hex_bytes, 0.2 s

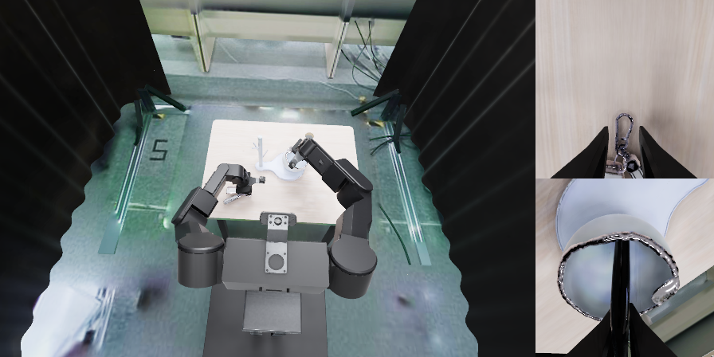R 182 1176 796, -13 91 39, -76 -35 54, 11. L -57 1256 633, 29 96 -1, -2 0 -100, 28. Camera 1300, 2 87 49, 100 -2 0

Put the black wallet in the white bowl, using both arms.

7F9801802800800800FFF800800800800800800B48
